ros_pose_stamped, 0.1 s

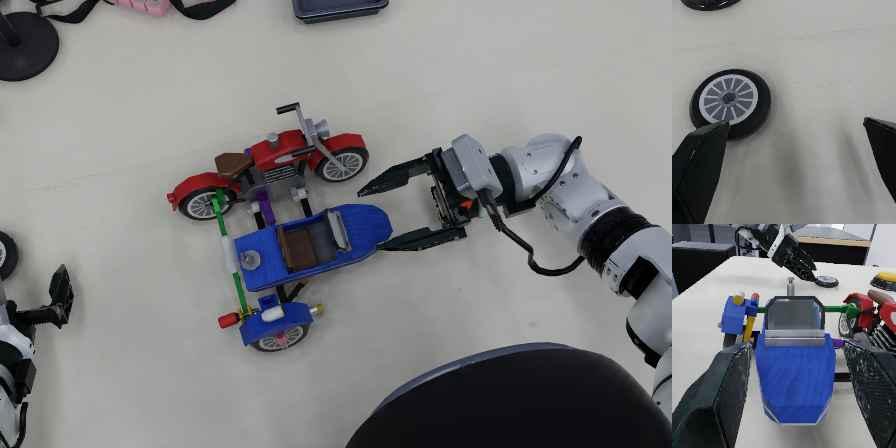R 279 -47 94, -1 100 -7, 100 2 7, 51. L 334 310 42, 85 -10 -52, -13 -99 -3, 78. Camera 76 54 684, 33 -10 -94, -28 -96 0
right_pose: {position: {x: 0.2785, y: -0.0468, z: 0.0937}, orientation: {x: -0.495, y: -0.536, z: -0.496, w: 0.471}}
right_gripper: {position: 0.0509}
left_pose: {position: {x: 0.3340, y: 0.3105, z: 0.0417}, orientation: {x: 0.869, y: -0.063, z: 0.490, w: 0.020}}
left_gripper: {position: 0.0780}

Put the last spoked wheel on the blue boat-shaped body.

right_pose: {position: {x: 0.2785, y: -0.0468, z: 0.0936}, orientation: {x: -0.495, y: -0.536, z: -0.496, w: 0.471}}
right_gripper: {position: 0.0516}
left_pose: {position: {x: 0.3373, y: 0.3313, z: 0.0347}, orientation: {x: 0.872, y: -0.012, z: 0.490, w: -0.009}}
left_gripper: {position: 0.0791}
